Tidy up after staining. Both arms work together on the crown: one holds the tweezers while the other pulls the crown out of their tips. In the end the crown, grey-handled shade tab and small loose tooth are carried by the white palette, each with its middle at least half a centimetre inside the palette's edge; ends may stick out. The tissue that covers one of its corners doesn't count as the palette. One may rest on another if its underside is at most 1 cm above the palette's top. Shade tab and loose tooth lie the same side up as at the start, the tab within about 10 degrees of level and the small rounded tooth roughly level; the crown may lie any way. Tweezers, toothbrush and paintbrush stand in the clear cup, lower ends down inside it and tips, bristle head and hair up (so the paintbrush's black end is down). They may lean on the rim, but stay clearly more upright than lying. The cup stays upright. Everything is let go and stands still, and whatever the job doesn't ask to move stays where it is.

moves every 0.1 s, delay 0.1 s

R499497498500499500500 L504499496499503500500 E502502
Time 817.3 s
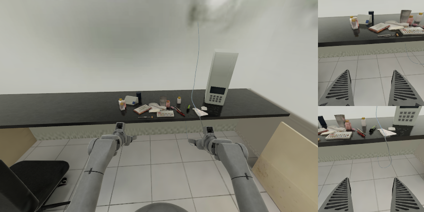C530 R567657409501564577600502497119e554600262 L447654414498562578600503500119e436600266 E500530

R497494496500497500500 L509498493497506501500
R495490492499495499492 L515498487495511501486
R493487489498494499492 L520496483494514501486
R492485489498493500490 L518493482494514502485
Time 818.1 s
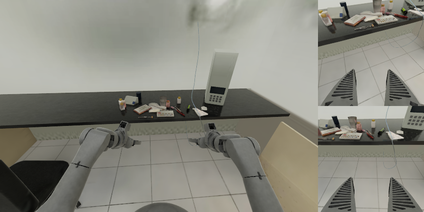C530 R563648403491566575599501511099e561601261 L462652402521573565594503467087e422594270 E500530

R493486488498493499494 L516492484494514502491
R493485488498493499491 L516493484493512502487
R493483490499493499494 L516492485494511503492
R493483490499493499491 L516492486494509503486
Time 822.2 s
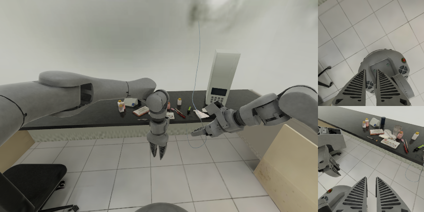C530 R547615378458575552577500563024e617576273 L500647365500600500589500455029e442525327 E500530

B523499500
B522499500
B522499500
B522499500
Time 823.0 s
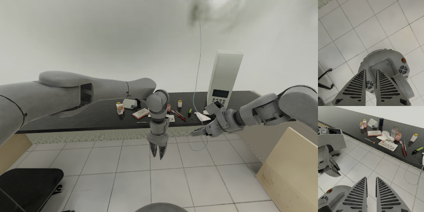C530 R546612381458575552577500563024e616574276 L500644368500600500589500455029e442522330 E500530

B523499500
B523499500
B523499500
B522499500
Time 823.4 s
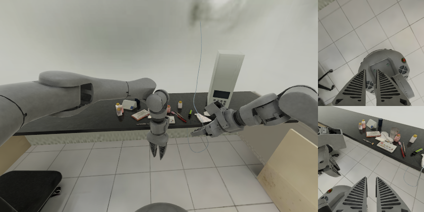C530 R544612379458575551577500564024e614574275 L498644367500600500590500456029e440522328 E500530

B522499500
B522499500
B522498500
B523498500
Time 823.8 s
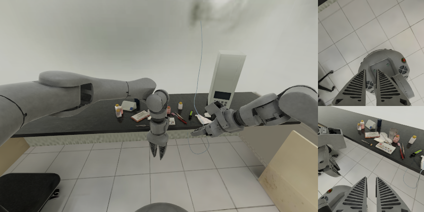C530 R546611380458575551577500564024e617572276 L500643367500600500590500455029e442521329 E500530

B523498500
B523499500
B523499500
B523499500
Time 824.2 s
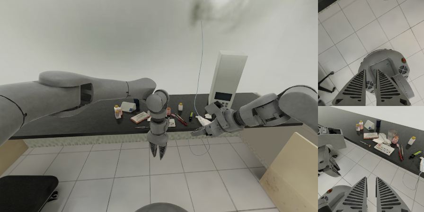C530 R546614376458575552577500563024e616575272 L499646364500600500589500455029e441524326 E500530

B523499500
B523499500
B523498500
B522498500
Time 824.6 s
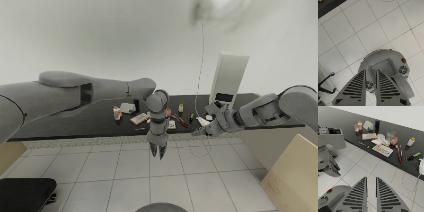C530 R550613377458575552577500563024e619574273 L503645365500600500589500455029e445523327 E500530

B522498500
B522498500
B523499500
B523499500
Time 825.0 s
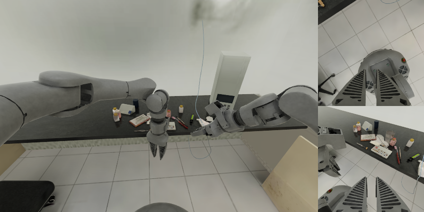C530 R546614379458575552578500563024e615576274 L500646367500600500589500454029e441524330 E500530

B523499500
B523499500
B523499500
B523499500
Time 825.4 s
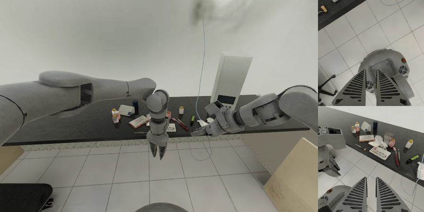C530 R543614380458575551577500564024e614575276 L497646367500600500590500456029e439524329 E500530

B523498500
B522498500
B522498500
B522498500
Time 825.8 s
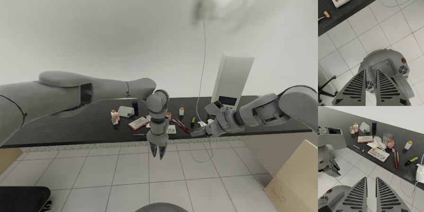C530 R547613377458575552578500563024e617574272 L501645365500600500589500455029e443523327 E500530

B523499500
B523499500
B523499500
B523499500
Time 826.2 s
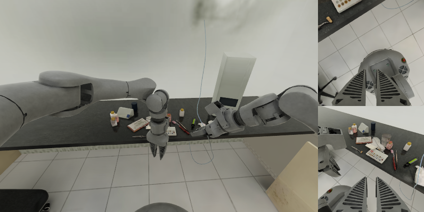C529 R546612379458575552577500563024e617573274 L500644366500600500589500455029e442522328 E500530

B523499500
B523499500
B523498500
B523498500
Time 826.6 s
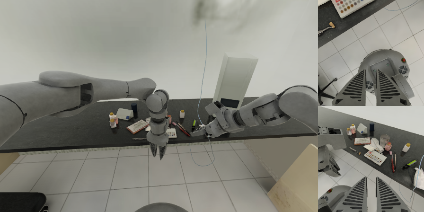C530 R548614375458575552577500563024e618575270 L502646363500600500589500455029e444524324 E500530

B522498500
B522499500
B522499500
B523499500
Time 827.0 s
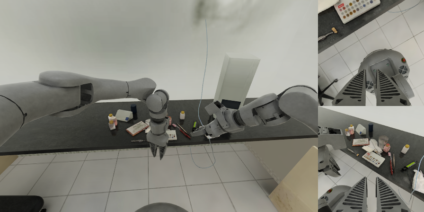C530 R547614379458575552578500563024e616576274 L501646367500600500589500455029e442524329 E500530

B523499500
B523499500
B523498500
B523498500
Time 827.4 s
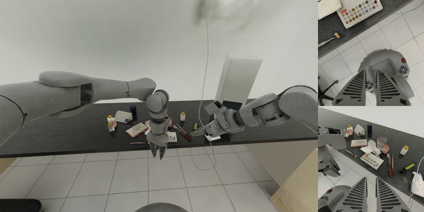C530 R546615378458575551577500564025e617576274 L500647366500600500590500456029e442525327 E500530

B523498500
B522499500
B522499500
B522499500
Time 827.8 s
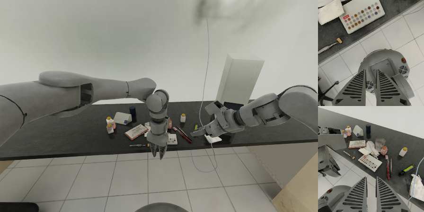C530 R545614378458575551577500564025e615575273 L499646365500600500590500456029e441524326 E500530

B523499500
B523499500
B523498500
B523498500
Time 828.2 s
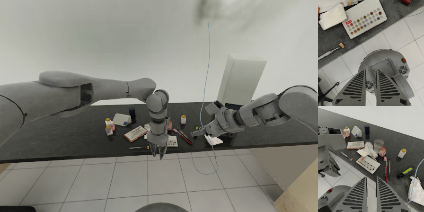C531 R546612375458575551577500564025e617573271 L500644363500600500590500456029e442522324 E500530

B523498500
B523499500
B523499500
B522499500
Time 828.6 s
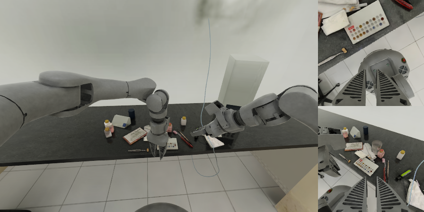C530 R547613377458575552577500563025e617574272 L500645364500600500589500455029e442523326 E500530

B522499500
B522499500
B523498500
B523498500
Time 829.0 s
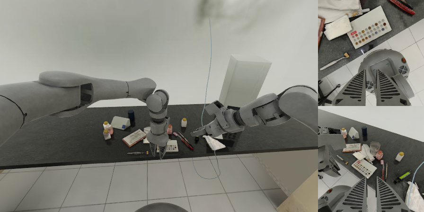C530 R546615378458575552577500563025e616576274 L500647366500600500589500455029e442525328 E500530

B523498500
B523498500
B523499500
B523499500
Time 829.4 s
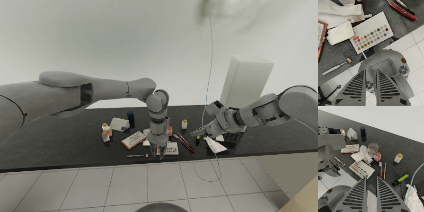C530 R546614378458575552577500563025e616576273 L500646366500600500589500455029e442524327 E500530

B523499500
B522499500
B522499500
B522499500
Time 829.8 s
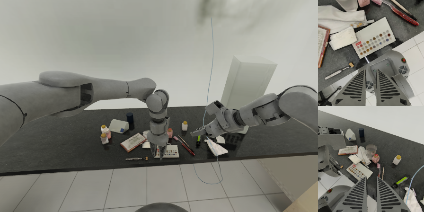C530 R546615378458575552577500563025e616576273 L500647365500600500589500455029e441525327 E500530

B523498500
B523498500
B523498500
B523498500
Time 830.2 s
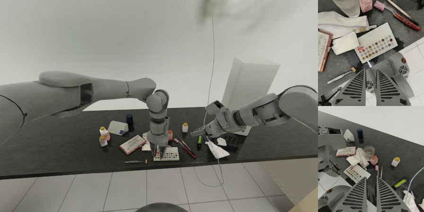C530 R550614379458575551577500564025e620575275 L504646367500600500590500456029e446524328 E500530

B523499500
B523499500
B523499500
B522499500
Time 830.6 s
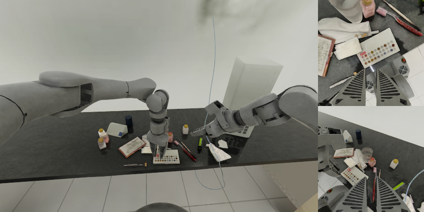C531 R545620375458575551577500564025e616581271 L499652362500600500590500456029e441530323 E500530

B522499500
B522499500
B522499500
B523498500
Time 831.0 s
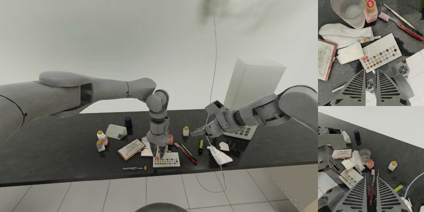C531 R548615378459575552578500563025e617576272 L502647366500600500589500454029e443525328 E500530

B523498500
B523498500
B523498500
B523499500
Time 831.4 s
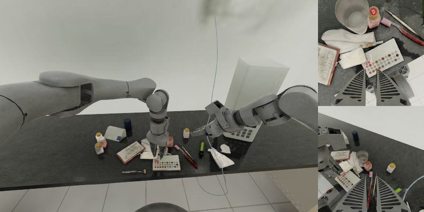C531 R545615378458575552577500563025e615576273 L499647365500600500589500455029e441525327 E500530

B523499500
B523499500
B523499500
B522499500
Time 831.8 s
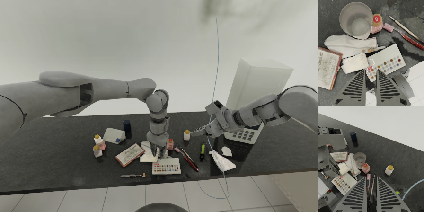C531 R547616377458575552577500563025e617577273 L501648365500600500589500455029e443526326 E500530

B522498500
B522498500
B522498500
B523498500
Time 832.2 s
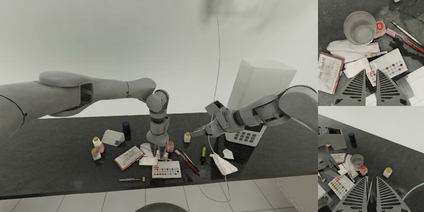C530 R548611380458575551577500564025e618572276 L502643368500600500590500455029e443521329 E500530

B523499500
B523499500
B518499500
B513499500
